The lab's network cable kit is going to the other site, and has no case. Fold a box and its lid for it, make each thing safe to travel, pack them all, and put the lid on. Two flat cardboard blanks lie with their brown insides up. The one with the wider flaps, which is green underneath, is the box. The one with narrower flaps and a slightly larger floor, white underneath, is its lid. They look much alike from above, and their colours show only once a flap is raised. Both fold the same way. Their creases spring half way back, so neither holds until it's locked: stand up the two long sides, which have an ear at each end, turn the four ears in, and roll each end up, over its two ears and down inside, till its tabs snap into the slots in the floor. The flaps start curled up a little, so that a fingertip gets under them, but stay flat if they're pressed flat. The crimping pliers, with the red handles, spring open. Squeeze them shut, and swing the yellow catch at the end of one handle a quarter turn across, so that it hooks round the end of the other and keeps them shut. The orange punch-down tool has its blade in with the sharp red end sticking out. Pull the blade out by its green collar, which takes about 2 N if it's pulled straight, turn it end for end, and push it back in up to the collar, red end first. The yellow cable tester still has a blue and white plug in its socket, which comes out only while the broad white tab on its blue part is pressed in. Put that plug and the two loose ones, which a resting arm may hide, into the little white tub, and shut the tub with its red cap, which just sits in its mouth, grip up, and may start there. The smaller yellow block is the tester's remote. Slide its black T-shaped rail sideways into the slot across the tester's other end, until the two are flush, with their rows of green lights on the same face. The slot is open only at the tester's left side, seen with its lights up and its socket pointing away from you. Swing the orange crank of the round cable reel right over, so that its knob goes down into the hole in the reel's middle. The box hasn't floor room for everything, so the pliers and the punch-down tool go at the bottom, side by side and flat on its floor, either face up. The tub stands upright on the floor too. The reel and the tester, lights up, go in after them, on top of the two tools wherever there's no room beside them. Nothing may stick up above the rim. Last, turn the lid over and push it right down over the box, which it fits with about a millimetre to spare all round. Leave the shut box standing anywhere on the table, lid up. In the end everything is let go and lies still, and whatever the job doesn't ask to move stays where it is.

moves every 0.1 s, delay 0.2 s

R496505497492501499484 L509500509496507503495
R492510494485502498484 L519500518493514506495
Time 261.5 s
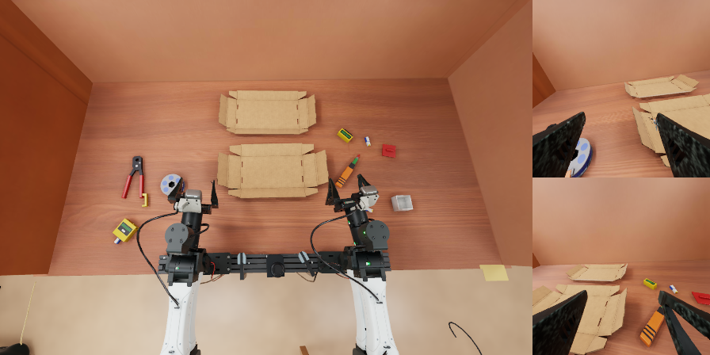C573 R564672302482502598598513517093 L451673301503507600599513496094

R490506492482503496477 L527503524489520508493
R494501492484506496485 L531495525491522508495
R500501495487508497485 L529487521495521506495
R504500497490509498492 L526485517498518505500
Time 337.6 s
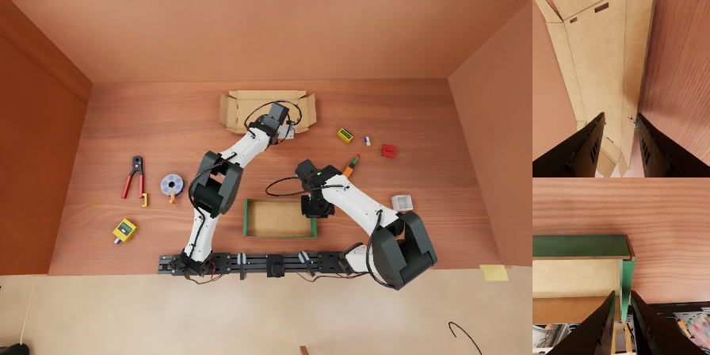C573 R546706277504597476600495498020 L506712367499582557502557418042

R521467505506492503505 L497505498
R528470507509490504505 L496505498
R530473505510489503500 L495505498
R522479508511487503500 L495505498
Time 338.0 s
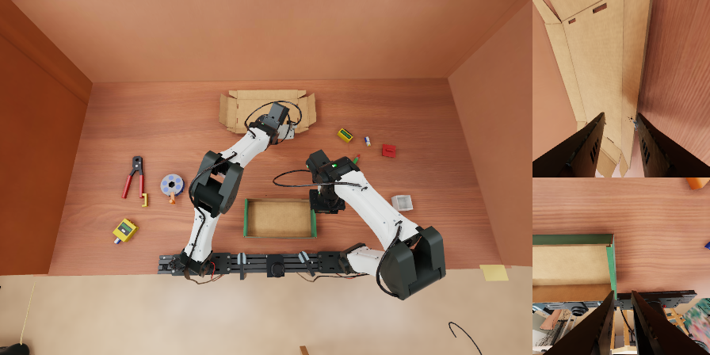C573 R552695279504598479600496497024 L506712367499582557501557418042

R514486510510487502500 L495505498
R510489512511487502505 L496505498
R509489514512487503500 L496505498
R513490515514486503506 L497505498
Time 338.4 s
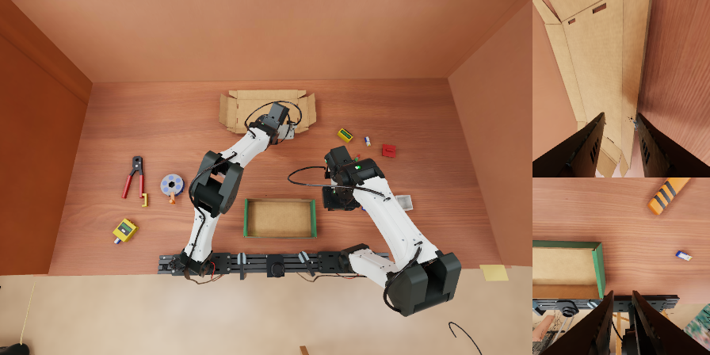C573 R559689284503600493600497502027 L506712367499582557501557418042

R516493514515484502500 L497505498
R515494515516483503505 L497505498
R512495512514482503500 L497505498
R506497507510483503500 L497504498
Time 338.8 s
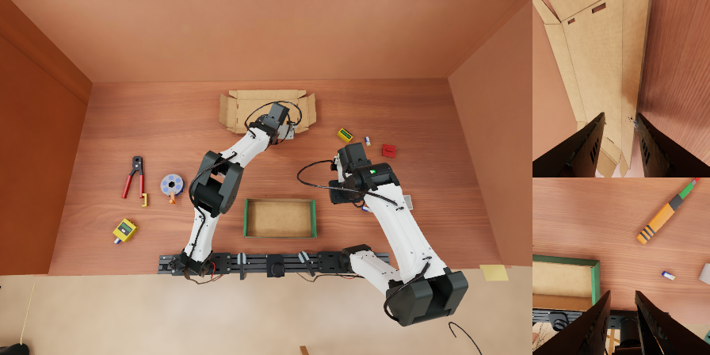C573 R563686292500599511600499507033 L506713367499582557501557418042

R502498503508484503500 L497504498
R500499501506486503500 L497504498
R499499501506487504500 L497504498
R498501500505488504500 L497504498
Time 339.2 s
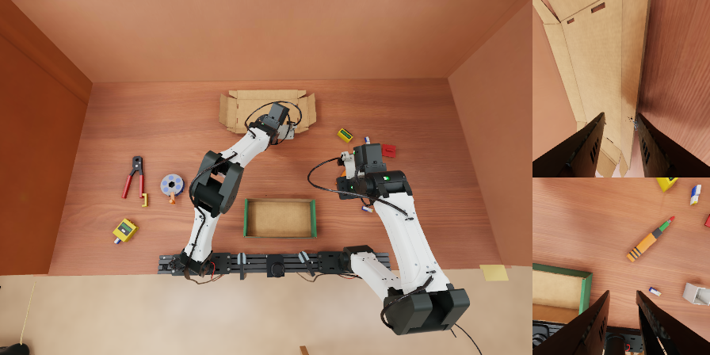C573 R568684298499596526599497515035 L506713367499583556501556417042

R497501498504489504500 L497504498
R496501497503489503500 L497504498
R495501497503490503500 L497503498
R491503495501491504500 L497503498
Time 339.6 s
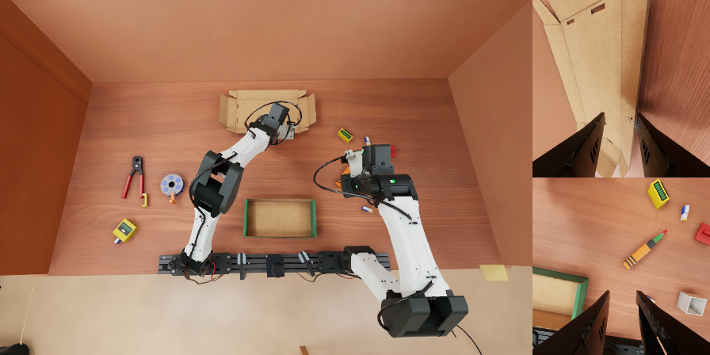C573 R570682301497594534598496520035 L506713366500583556501556417042

R489504493500492504500 L497503498
R489504492499493504500 L497503498
R490504491499493503500 L497503498
R490503491499493503500 L497503498
